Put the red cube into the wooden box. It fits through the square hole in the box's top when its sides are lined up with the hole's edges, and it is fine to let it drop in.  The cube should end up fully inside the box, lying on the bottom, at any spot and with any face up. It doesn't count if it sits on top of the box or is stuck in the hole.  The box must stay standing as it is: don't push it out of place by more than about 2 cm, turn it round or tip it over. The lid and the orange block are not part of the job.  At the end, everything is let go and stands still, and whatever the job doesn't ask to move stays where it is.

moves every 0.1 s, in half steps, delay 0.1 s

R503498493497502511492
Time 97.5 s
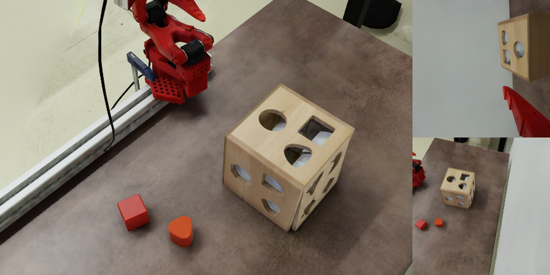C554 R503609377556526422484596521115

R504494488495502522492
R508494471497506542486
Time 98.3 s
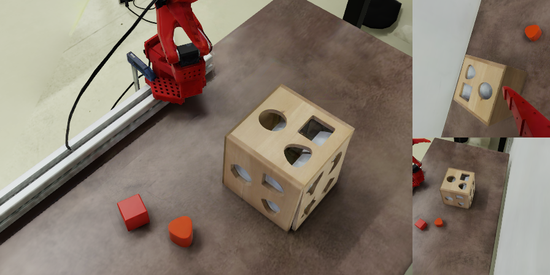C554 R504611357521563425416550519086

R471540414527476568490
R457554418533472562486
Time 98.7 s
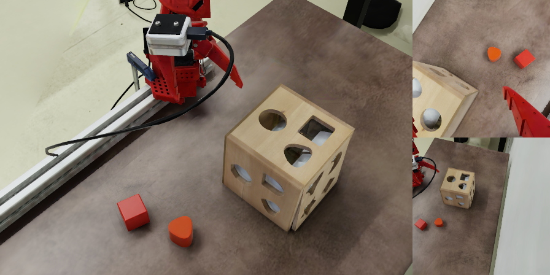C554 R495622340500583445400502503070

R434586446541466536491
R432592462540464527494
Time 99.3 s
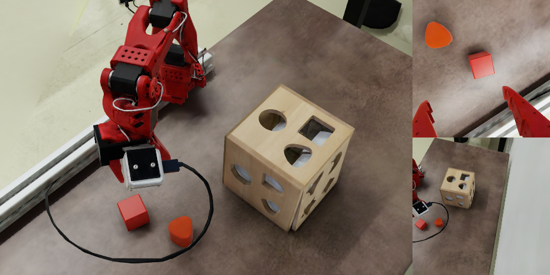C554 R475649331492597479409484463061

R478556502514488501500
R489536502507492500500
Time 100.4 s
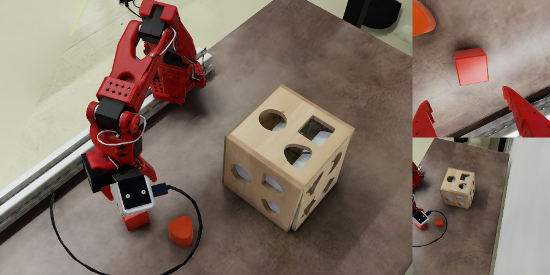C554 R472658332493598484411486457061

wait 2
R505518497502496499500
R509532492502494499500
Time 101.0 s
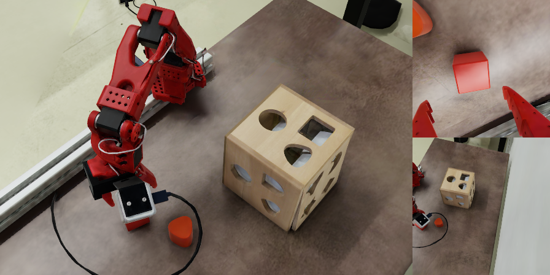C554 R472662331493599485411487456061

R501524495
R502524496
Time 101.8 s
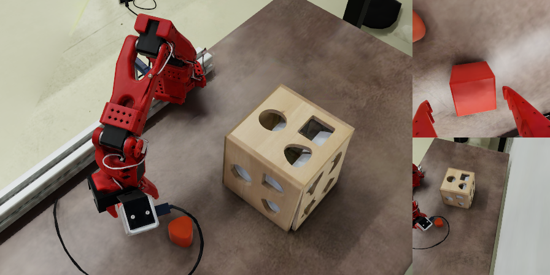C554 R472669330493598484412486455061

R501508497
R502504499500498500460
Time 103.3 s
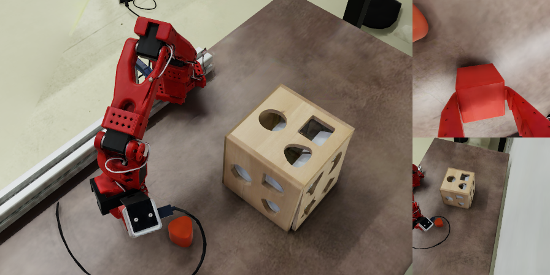C554 R473668330493599485413487453037

R534420491487496501490
R556412485481494500490
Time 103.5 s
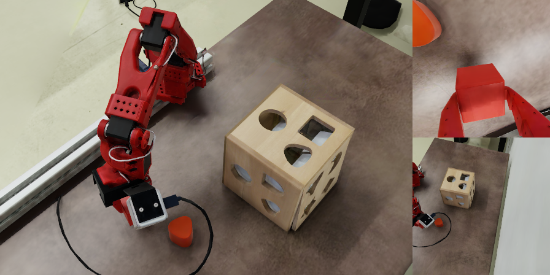C554 R477661330494598483414486451037

R567406480477492497490
R580404482474488495490
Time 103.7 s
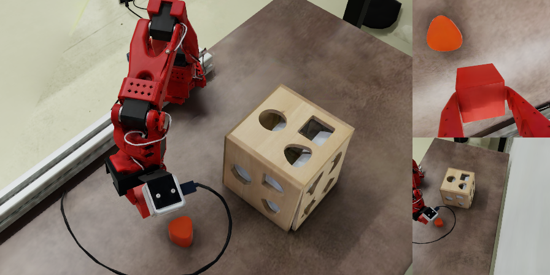C554 R484652328495597476415484449037

R587412489474488492490
R594418501477486488490
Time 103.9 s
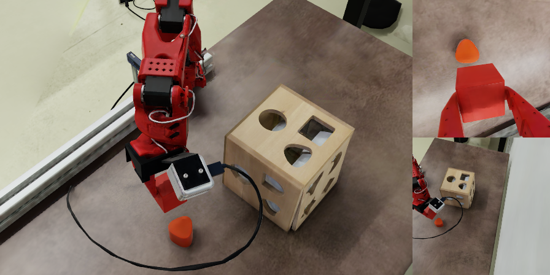C554 R494643327499595469417481447037

R598424511479486485490
R601434523483484484490
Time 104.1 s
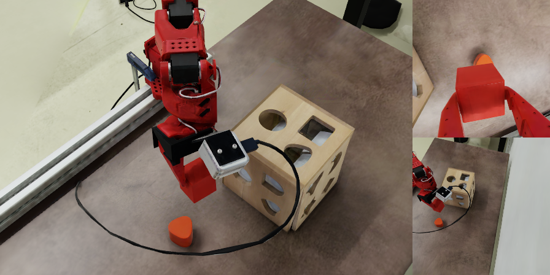C554 R504636328505593463419482444037

R601440532487482482490
R603454545493482481490
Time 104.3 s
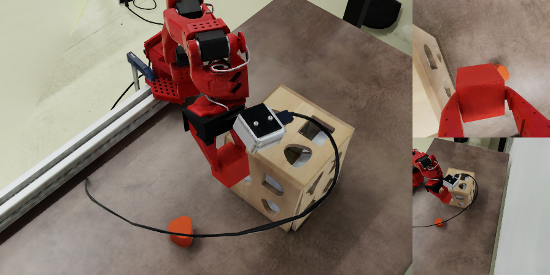C554 R515630331513590459422484439037

R603468554500482481490
R588490556510484489490
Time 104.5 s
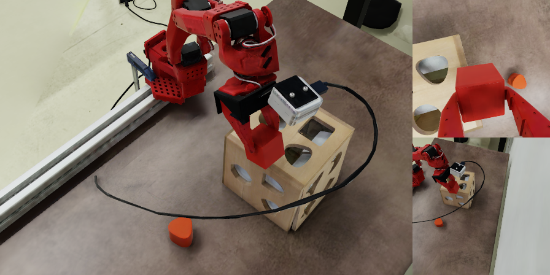C554 R526626337522589460425489434037

R576510552516486495490
R554524539517490501490
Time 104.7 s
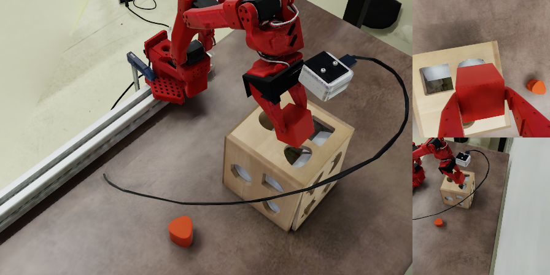C554 R535627343526591467429495430037

R539522530514492503490
R523518519509496504490
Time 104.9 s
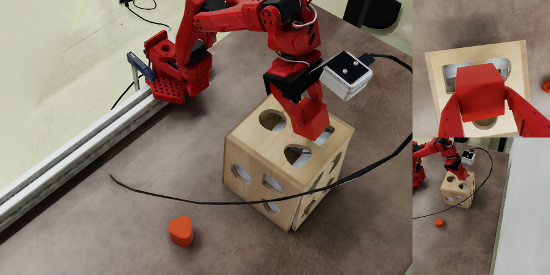C554 R539629346526593472432497427037

R513512511507498503490
R504506502
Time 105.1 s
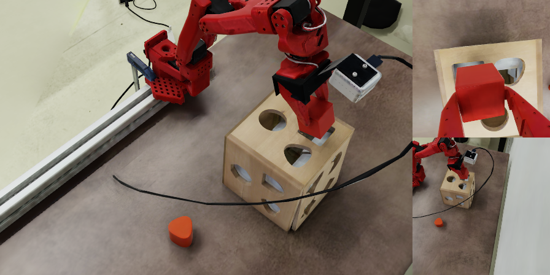C554 R541631347525593474433498426037

hold
hold
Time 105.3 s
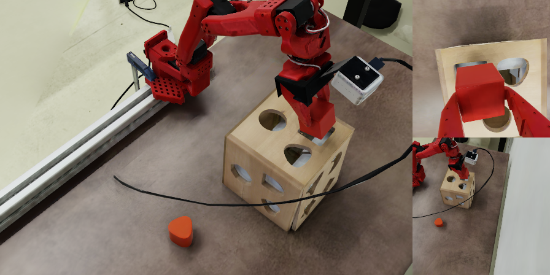C554 R541631347524594475433498426037

hold
R501502502
R505506504503504501490
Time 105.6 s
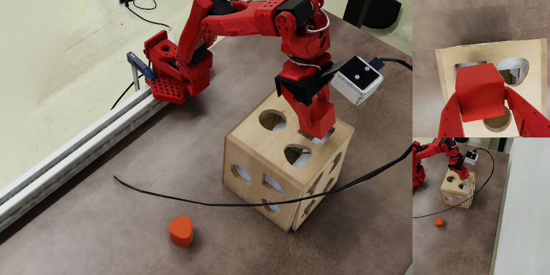C554 R541631347524594476432498426037

R507512503507502503490
R505510504
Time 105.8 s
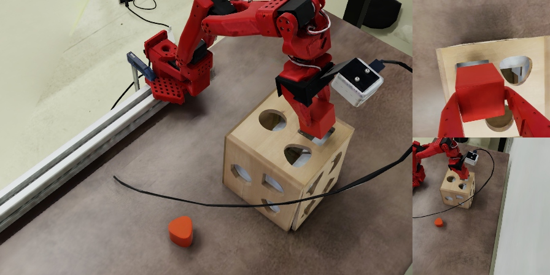C554 R542632348523594477432499427037

R501518502506500506490
R498522501508500509490
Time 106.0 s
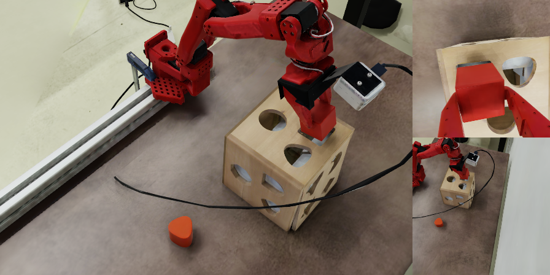C554 R542634348522595479432499427037

R497520499507500508490
R498512501505500504490
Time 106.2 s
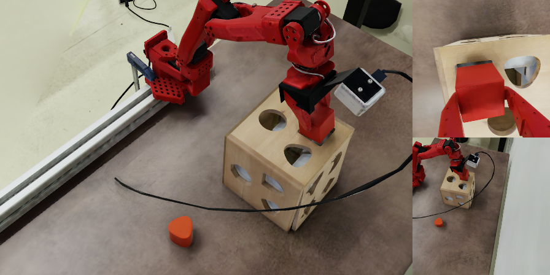C554 R542636348519596481432499427037

R500510500504500502490
R502514499505500504490
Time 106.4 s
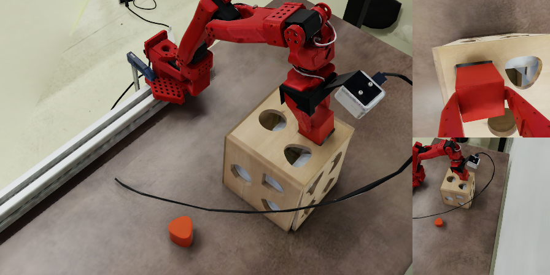C554 R542636348519596481432499427037

R503518498506500506490
R503516498505500504490
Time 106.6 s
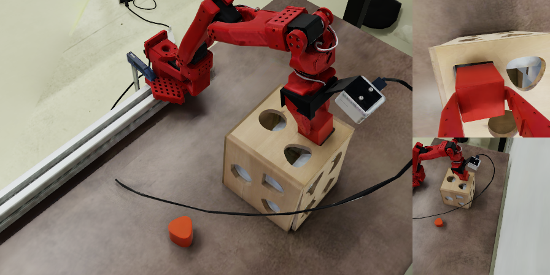C554 R542638348516597484432499427037

R503510498
R502504499
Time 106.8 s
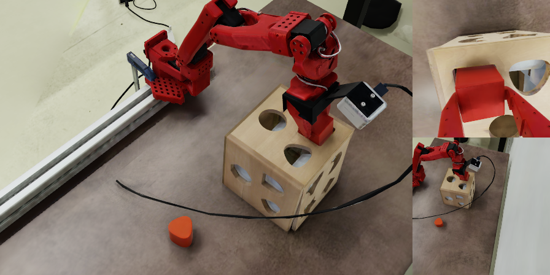C554 R542639348516598485432499427037

hold
hold
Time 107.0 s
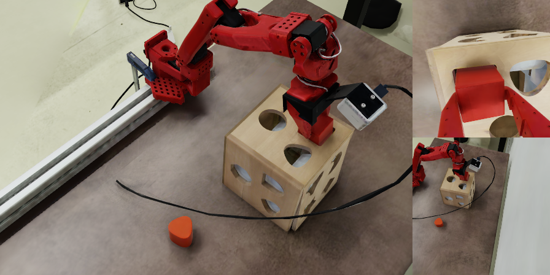C554 R542639348515598485432499427037

hold
R502502499500500500518
R500500500500500500518
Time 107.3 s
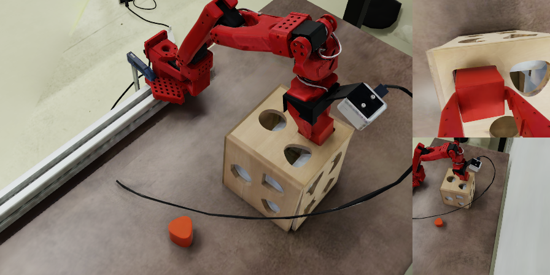C554 R542639348516597484432499427038

R500500500500500500516
R500500500500500500505
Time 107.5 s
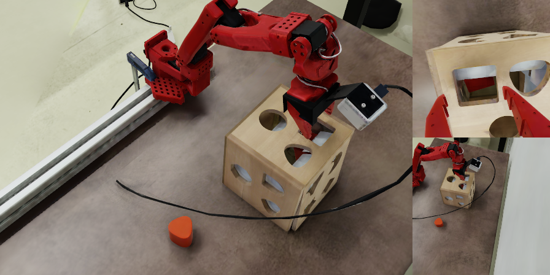C554 R542639348516597484432499427053

R500500500
hold
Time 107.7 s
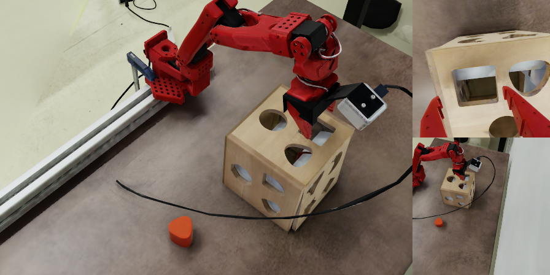C554 R542639348516597484432499427054

hold
R495482503495500496500
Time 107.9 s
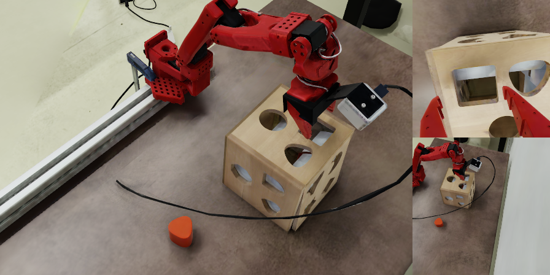C554 R542639348516597484432499427054

R491462508492500491500
R481442519487500487500
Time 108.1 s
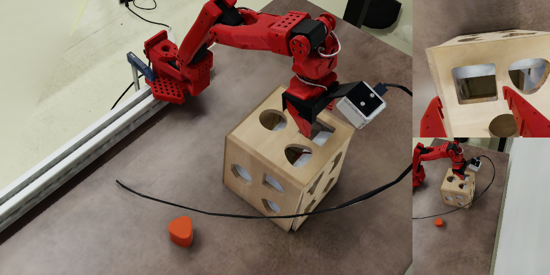C554 R542636348519596481432499427054

R468436529486500485500
R465446531487500487500
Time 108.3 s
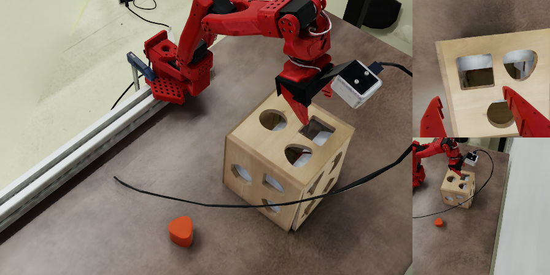C554 R539630351524594477432499427054

R465460531491500489500
R479480520497500495500
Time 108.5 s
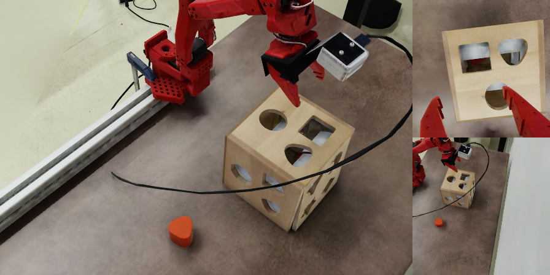C554 R536625354528592473432499427054

R492494507
R497502502
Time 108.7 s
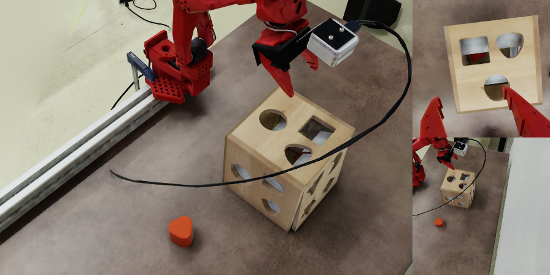C554 R535625355528592473432500427054

hold
hold
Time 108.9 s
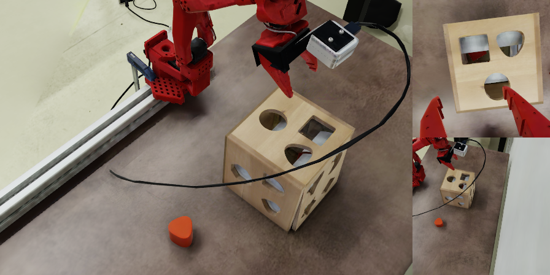C554 R535625355528592473432500427054

hold
hold
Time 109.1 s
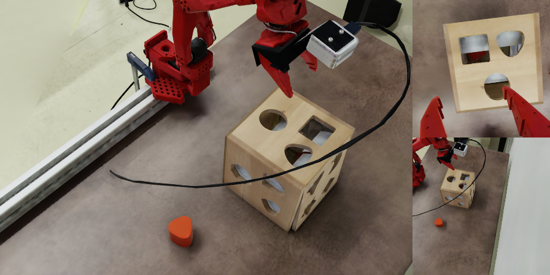C554 R535625355528592473432500427054

hold
hold
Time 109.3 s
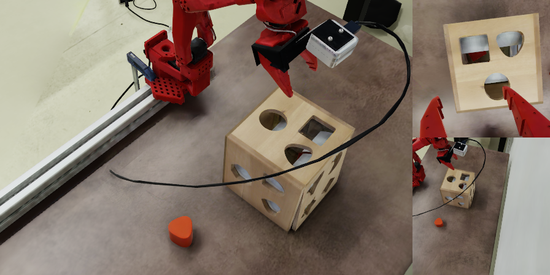C554 R535625355528592473432500427054

hold
hold
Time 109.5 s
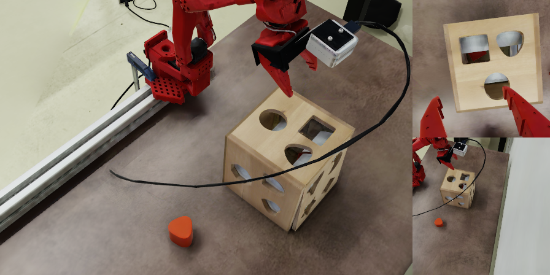C554 R535625355528592473432500427054

hold
hold
